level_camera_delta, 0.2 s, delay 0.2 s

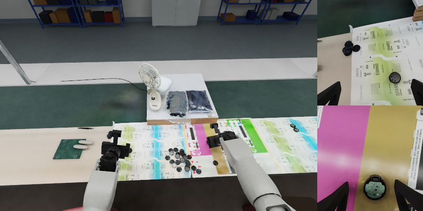R 342 884 528, -10 88 46, 98 0 21, 60. L -218 751 430, -7 63 78, 99 15 -3, 89. Base. Camera 900, 0 72 69, 100 0 0

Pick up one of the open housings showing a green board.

R501502502500500500501 L500500500500500500499 B500500500
